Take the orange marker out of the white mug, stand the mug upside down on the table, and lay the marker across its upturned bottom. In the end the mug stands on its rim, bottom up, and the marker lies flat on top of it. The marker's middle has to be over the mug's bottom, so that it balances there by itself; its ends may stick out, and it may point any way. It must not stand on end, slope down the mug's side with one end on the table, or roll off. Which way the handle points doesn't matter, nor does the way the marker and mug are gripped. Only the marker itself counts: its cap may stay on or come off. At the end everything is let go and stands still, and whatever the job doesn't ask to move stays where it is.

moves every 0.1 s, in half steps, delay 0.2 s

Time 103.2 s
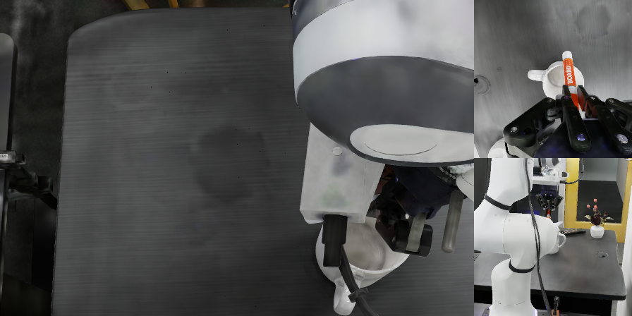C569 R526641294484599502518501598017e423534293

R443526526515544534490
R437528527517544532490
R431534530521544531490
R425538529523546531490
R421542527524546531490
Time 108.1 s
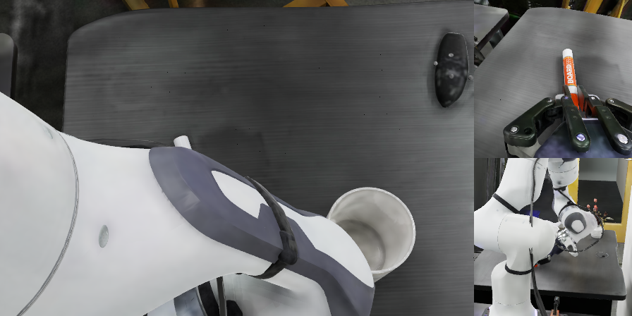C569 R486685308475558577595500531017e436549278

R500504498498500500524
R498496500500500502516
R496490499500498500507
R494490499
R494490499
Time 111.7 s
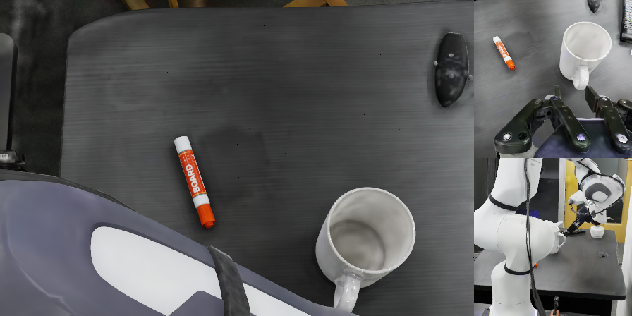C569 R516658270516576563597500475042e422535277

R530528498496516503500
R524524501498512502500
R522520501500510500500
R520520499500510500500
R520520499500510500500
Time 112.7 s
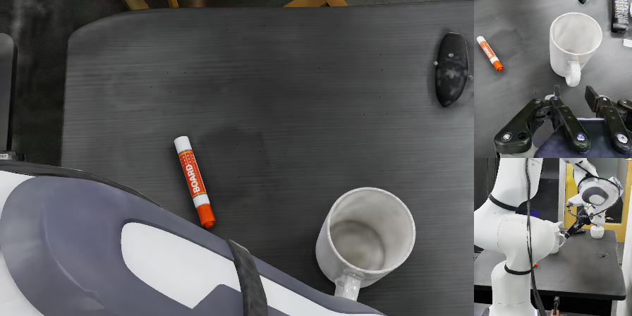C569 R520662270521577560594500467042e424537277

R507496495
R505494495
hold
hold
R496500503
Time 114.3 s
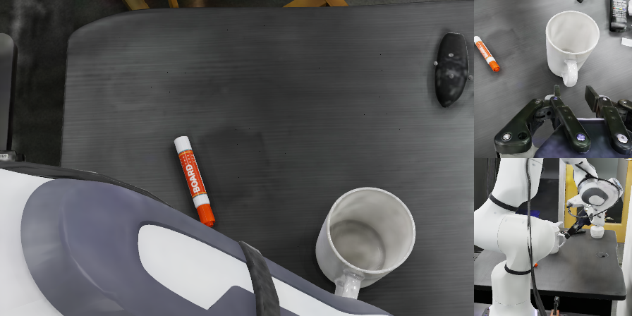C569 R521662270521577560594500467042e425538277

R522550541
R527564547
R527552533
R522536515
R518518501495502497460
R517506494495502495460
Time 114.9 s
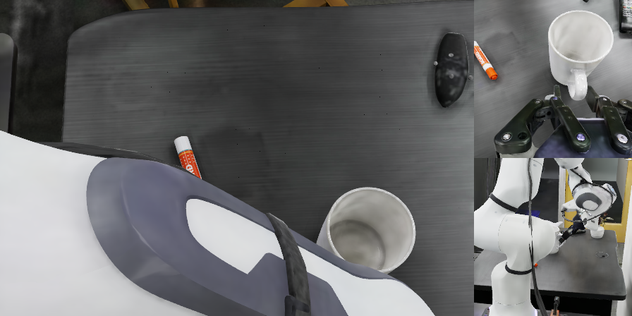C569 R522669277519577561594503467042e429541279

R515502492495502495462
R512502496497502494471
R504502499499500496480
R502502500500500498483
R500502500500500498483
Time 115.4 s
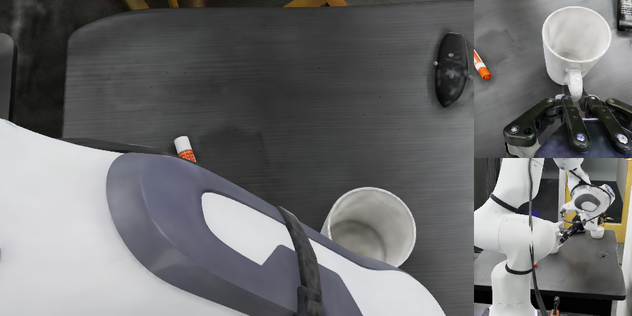C569 R525670277521578560594501466017e430542279

R498502500500500500483
hold
hold
hold
hold
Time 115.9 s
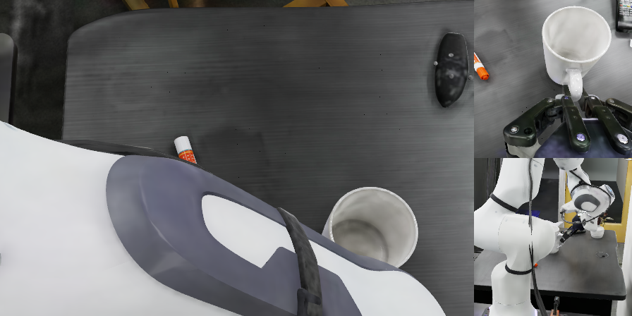C569 R525670277521577560594500466017e430542279

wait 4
R497468505
R497434506496500501490
R498418512483498506490
R496404515467496513490
R493404525456494516490
R490408532450494517490
R486422532448496517490
R484434529448498517490
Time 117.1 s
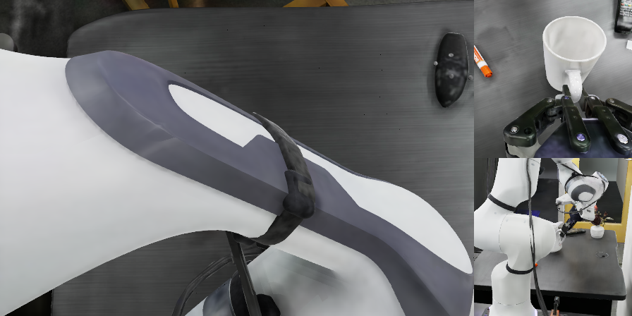C569 R527663278516586548595500470017e426537283

R483444525448498517490
R485450520448498515490
R488454518447500513490
R493456519445500512490
R497460519445500512490
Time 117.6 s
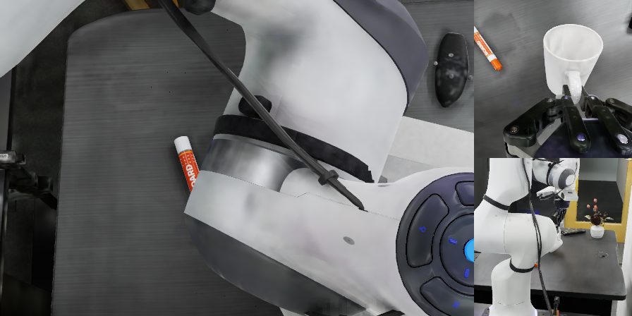C569 R526656285504598518597501475017e421533293

R500462518445498512490
R502464514443498514490
R507470509441500514490
R513476504441500512490
R516480502441500510490
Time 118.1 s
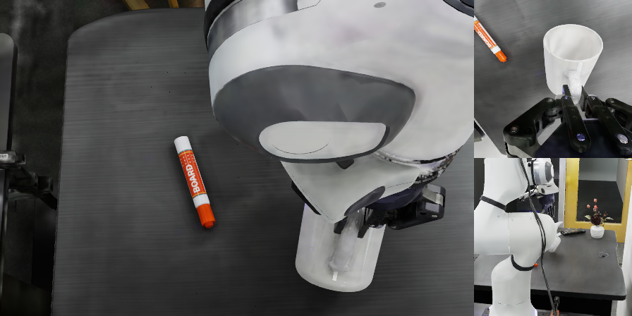C569 R524655293497599486598500479017e421533302

R517478494452502507490
R519476489454502506490
R518472483456502506490
R518468481454500506490
R518470485452500505490
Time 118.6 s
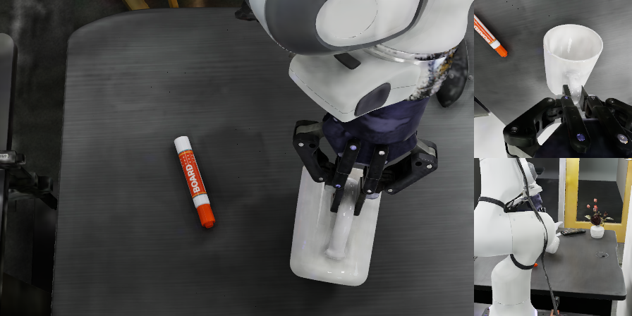C569 R524657298491592461598502482017e425538311

R518470487448500503490
R518470487450500503490
R518466485462500501490
R520460481471502498490
R519454475479504497490
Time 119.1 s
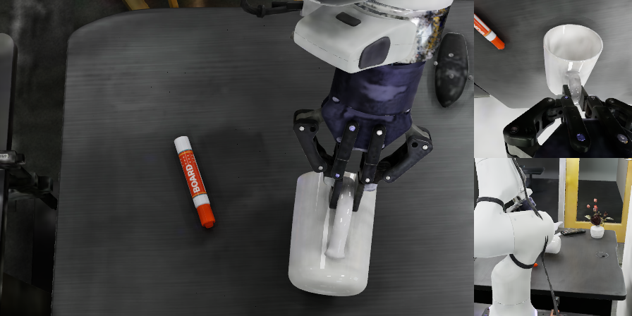C569 R524660299489581443599503485017e429544319

R516448471481504497490
R514446472483504496490
R511448476484504498490
R508458483488504498490
R503472492492502499490
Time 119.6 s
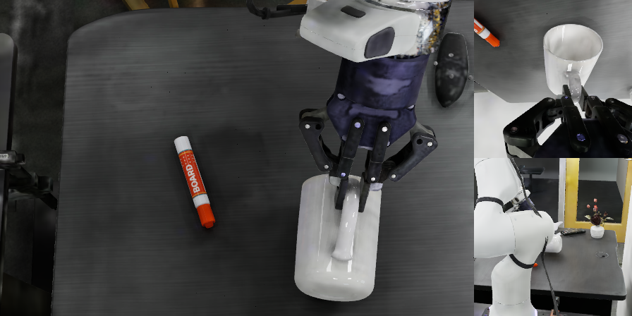C569 R525659298489577438599502484017e430547321

R497488496
R496498499
R496504499
R496504499
R497504496
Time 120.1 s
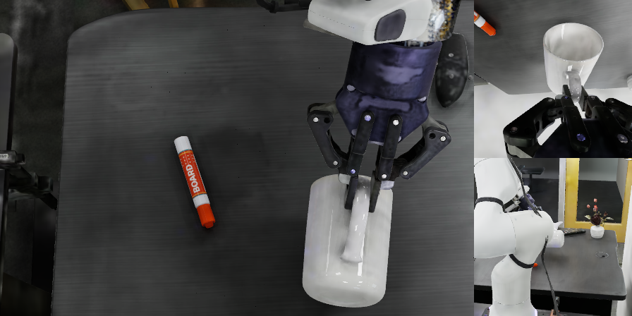C569 R526654297489574434599500483017e430547322

R498504498
R498504498
R498504498
R498504498
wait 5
R503516504516500496490
R503532504529500494490
R499538504528500496490
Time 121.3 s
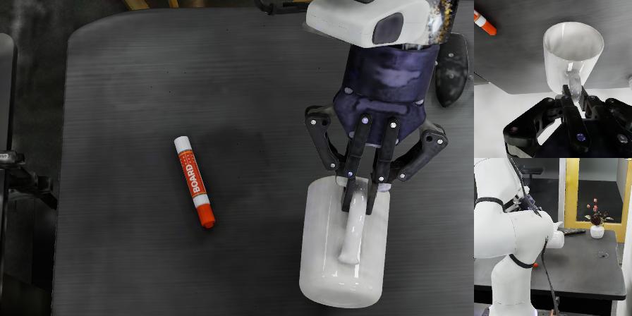C569 R526654297489574434599500483017e430547322

R491536505522502499490
R488526512516500502490
R489522520512500502490
R491514523512500500490
R493508521510500501490
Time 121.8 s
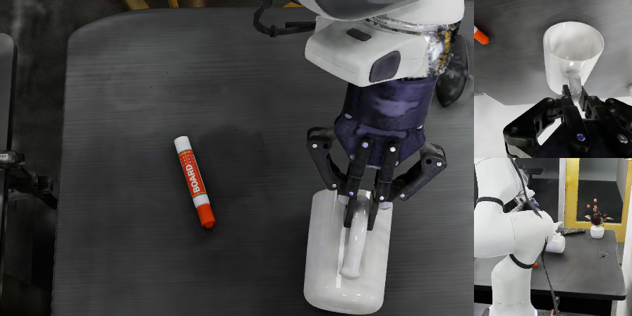C569 R527660294491579440599499483017e431546320

R494506517510500501540
R494504515510502501540
R494504515510502501540
R494506515510502501540
R494508513508502503540
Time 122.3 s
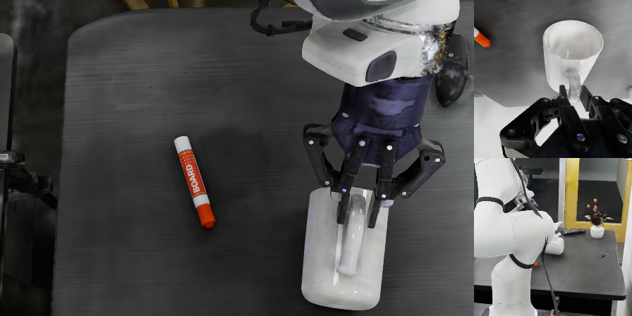C569 R527661295491580440599499484031e431546320

R493510511506500503540
R495510507504500501536
R496506503502500502528
R498504500500500500519
R500500500500500500510
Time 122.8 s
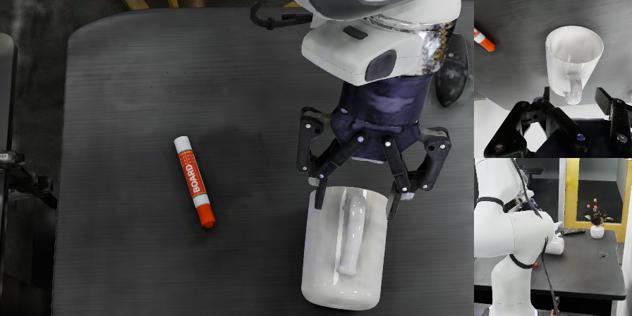C569 R526662297490582443599500483073e431546319

hold
hold
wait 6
R499500492516500498500
R498500482531500494500
R494498473545500492500
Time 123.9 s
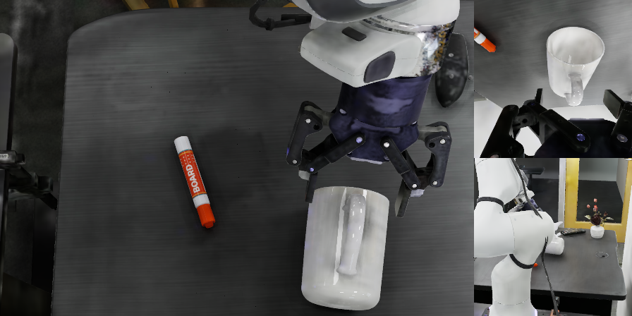C569 R526662297490582444599500483088e430545318

R489494465553500491500
R485494466555500492500
R482498472555500492500
R481504480555498490500
R482510484555498490500
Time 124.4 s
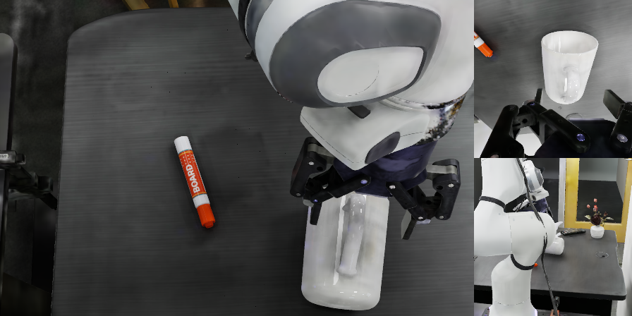C569 R527662292495595470599500483088e428539308

R484516486553498491500
R486518486553500491500
R488520488553500491500
R490520489553500491500
R493522491551498491500
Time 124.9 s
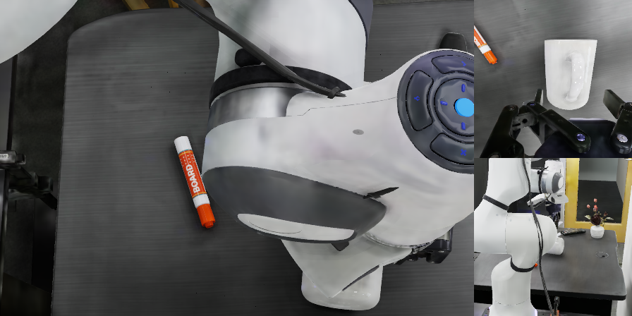C569 R525664288501600506599500483088e425535295

R497524492551498491500
R497528496550498493500
R498532502548498497500
R501532504542498498500
R507530509540498498500
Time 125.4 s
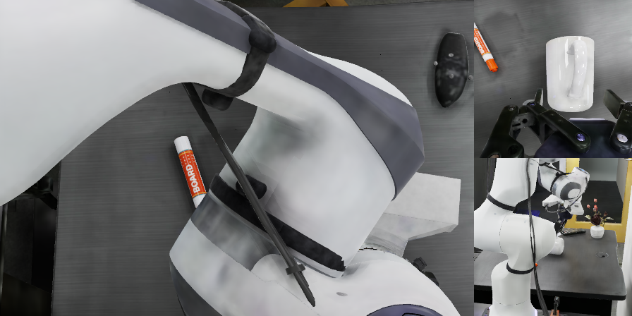C569 R524666285509592538598498483088e425536285

R514530510540498498500
R516528510540498498500
R517524508530498500500
R517520506520498501500
R515514508512498502500
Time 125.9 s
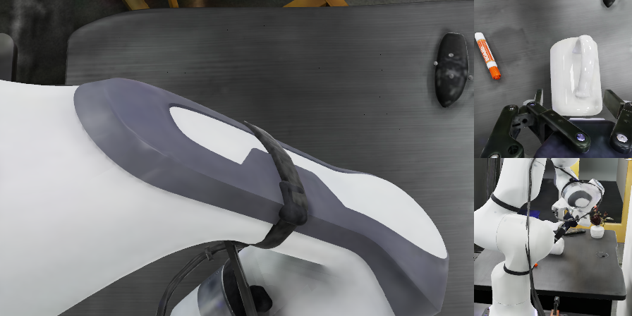C569 R522670286512581558598498483088e427540277

R516510510508498503500
R514508510506498503500
R511510507506500503500
R508512503505500503500
R506512499
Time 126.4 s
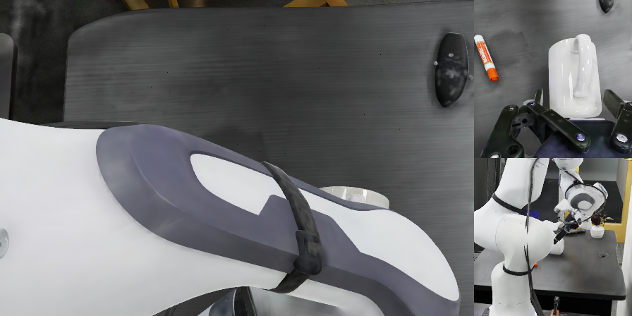C569 R523670286512578562599498483088e429542275

R502508498
R501502496
R499498496
R497496496
R496496499
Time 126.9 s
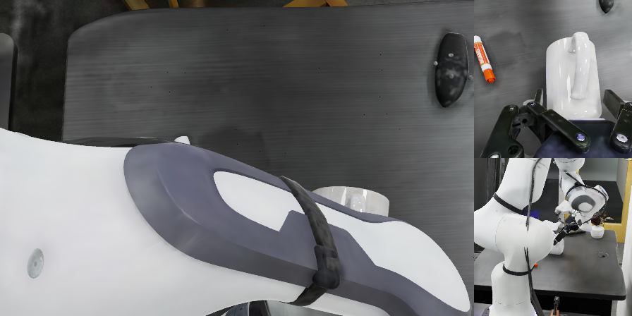C569 R525672287511576563599499484088e431544274

R496496501
R496496501
R496496501
R496496501
R496496501
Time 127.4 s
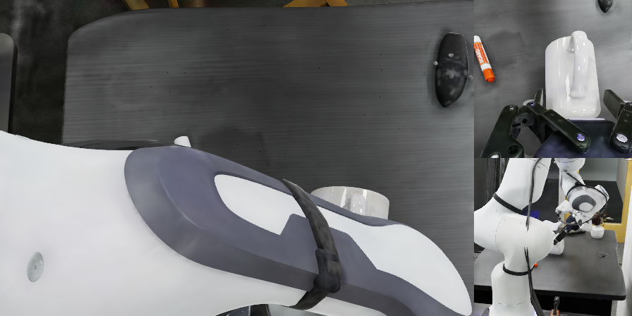C569 R525672286511576563599500483088e431544274

R496496501
R501502494
R506508485500496500500
R505524489
R507540493
R506556499
R508568503
R510564503
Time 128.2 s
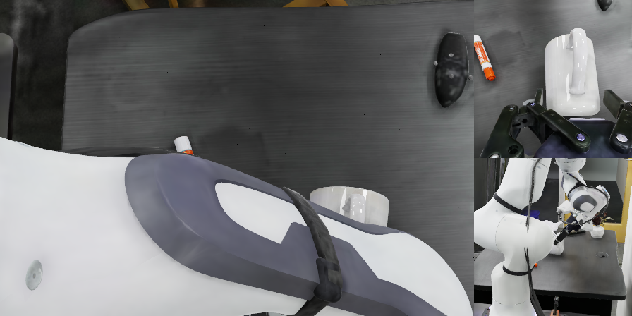C569 R524673285511576564598501483088e432545274

R512560502
R512548502
R514538502
R516528502495498497500
R516524500495498495500
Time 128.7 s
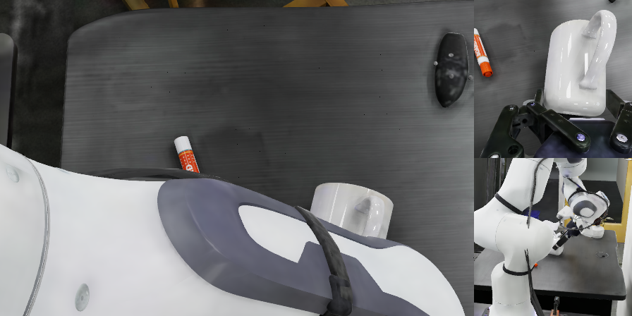C569 R524679285509576565599502484088e434548273

R516522500495498495460
R516522498495498495460
R512520498497498496460
R512520498497500496460
R510520499498500498460
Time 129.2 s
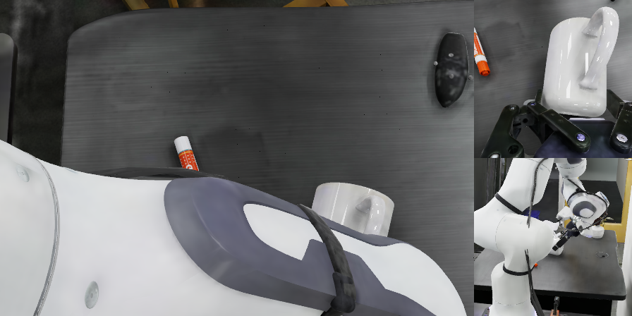C569 R524680286509576564599502484087e435549273

R508520499
R506520499
R504520499
R502520500
R500520500
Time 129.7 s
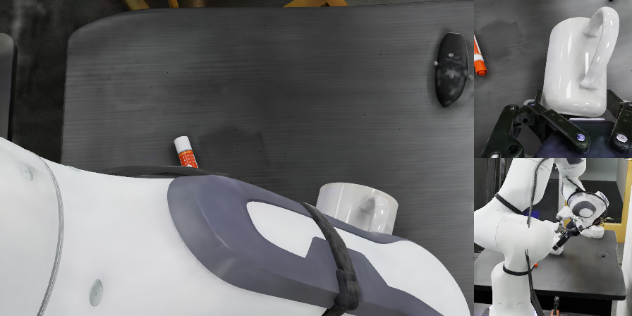C569 R526680286510577564599500485087e435549273

R500520500
R501488504496498501490
R501456510494498501490
R500444514480494503490
R499430518466488505490
R495422521454486506490
R489416524450486507490
R483416527448488505490
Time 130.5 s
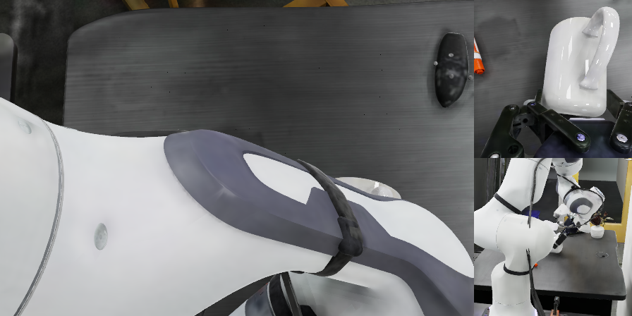C569 R528678287507582556599499489087e435547277

R477420521448488505490
R472426518448490503490
R470432516448490501490
R472436514449490499490
R472440514449490499490
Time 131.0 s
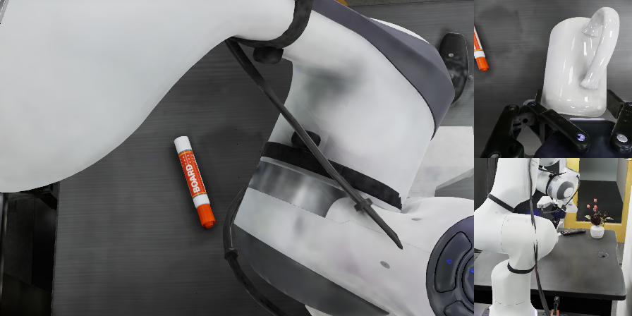C569 R530670293500595530600500500087e432541289

R474442514449490497490
R476444513449490495490
R478448513451490495490
R477450511451490493490
R479454509451490493490
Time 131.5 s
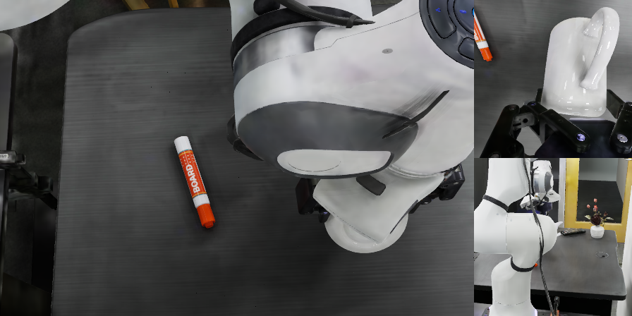C569 R530665299500600494599501511087e427538300

R478456505450490491490
R478460501448490491490
R479464497448490491490
R481470493448490491490
R484476490448490489490
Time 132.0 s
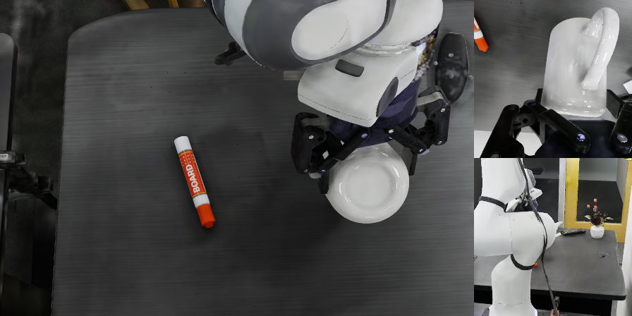C569 R530662306509593465598499522087e425538310

R488482486448490487490
R492484483445490485490
R493488479445490483490
R495492477445490481490
R496494474460496485490
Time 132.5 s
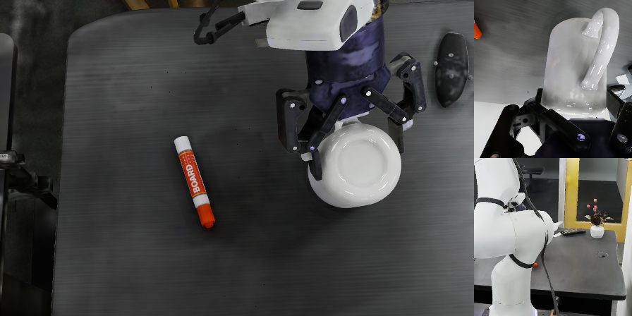C569 R529663309520578440595500532087e424541320

R498496474474500489490
R502484471485504494490
R504488467491504495490
R504494467494504497490
R502500469494504497490
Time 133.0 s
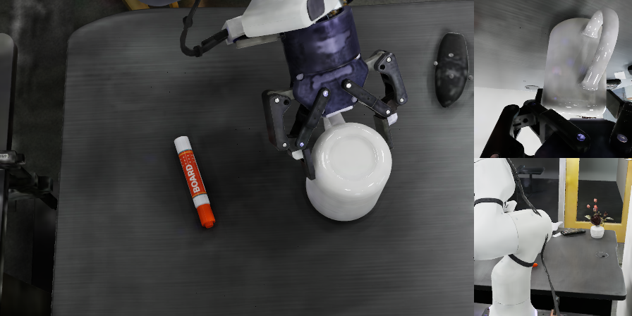C569 R528666310527565429593501537087e424545328

R500506472494504497490
R500512474494504497490
R500514474494504497490
R498514474495506497490
R498514474495506497490
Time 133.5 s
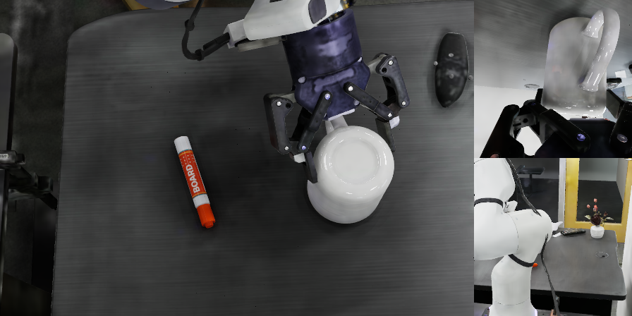C569 R528666309528564429593501537087e425545328

R497514476495506497490
R497514476495506497490
R497514476495504497490
R497514476497504496490
R497514476497504496490
R497514476497506496490
R495514478
R495514478
R493514481
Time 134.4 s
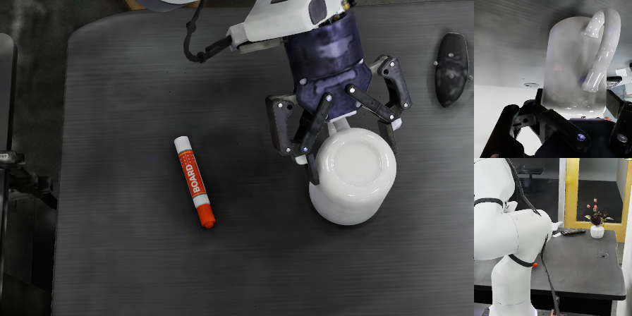C569 R529666308528563428593500536087e425546329

R493514481
R493514481
R493514481
R493514481
R493514481
R493514481
R493514481
R505510493
R515506508
R515508508
R511508509
R505508507500504502514
R499508504
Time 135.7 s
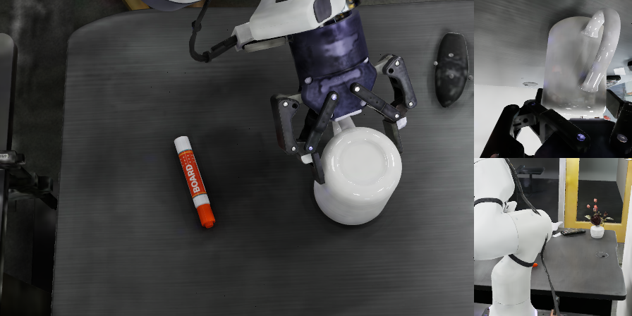C569 R531666309529562427593500536087e426547329

R497508505
R494506501
R496498499
R497492496
R497490496
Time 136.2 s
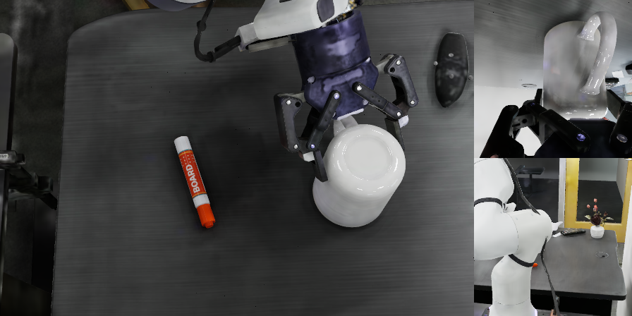C569 R531668310528562427593500536088e427549331

R495490495
R494492497
R492492497
R485474520
R477456541
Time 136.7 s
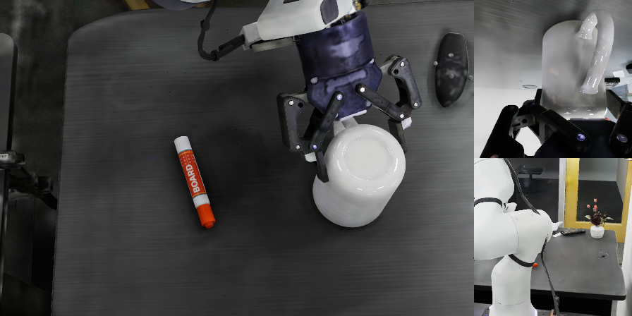C569 R532668310527563427594499535088e427549330

R470430557505498503500
R464410563511498505500
R445412552525500509500
R426422534536500513500
R402458510543500516500
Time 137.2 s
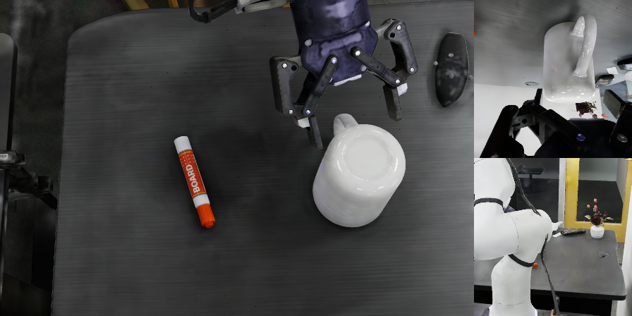C569 R529661316526564428594500534088e424546329

R388488493545500518500
R402510489540498513500
R405532485538498511460
R405544485538498511460
R403554485538500511460
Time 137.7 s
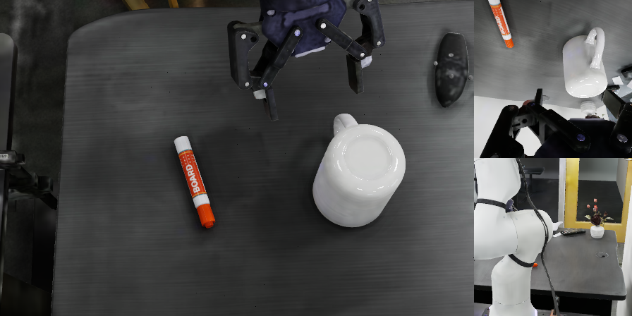C569 R515652321518582445595501532087e413532317

R405558483538500511467
R407560483538500509476
R409560482538500509484
R430542488529500504493
R438540488529500504500
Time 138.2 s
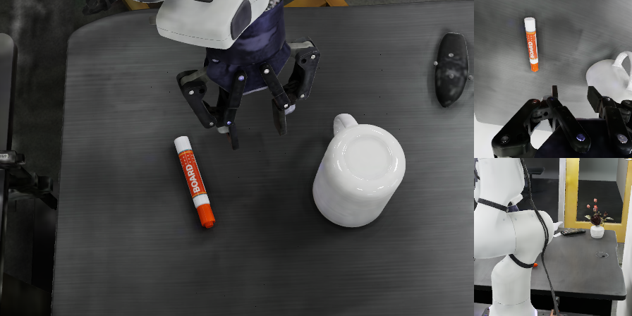C569 R500662317510593464595502532045e408527309

R447538493527500504500
R451538493527500504500
R456536492525500503500
R465528493520500501500
R471524494520500501500
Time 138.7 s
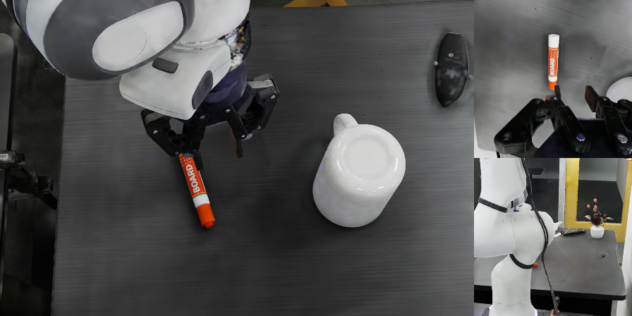C569 R491670315505598479595502532042e406526304

R475520497520502501500
R479518497520502501500
R483516494518502501500
R485516494516502502500
R487518494516502502500
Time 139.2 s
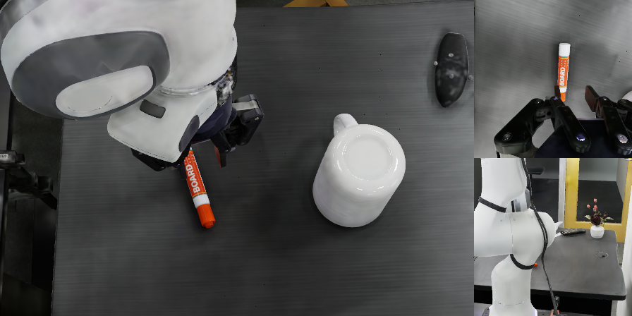C569 R486674315501600491595502531042e407526303

R489516493512500500500
R493514493508500497500
R497512492
R497510494
R497510496
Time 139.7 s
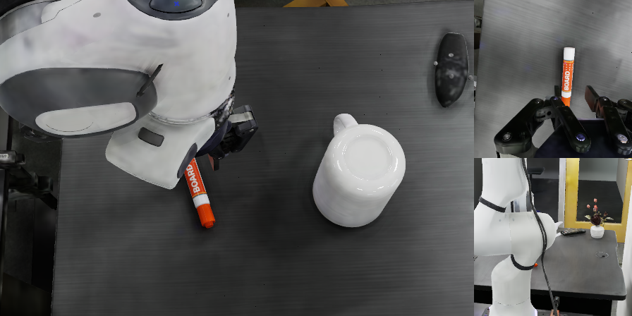C569 R484676314498600499595502532042e407526301

R499508494
R499508494
R499506494
R501504496
R502502498
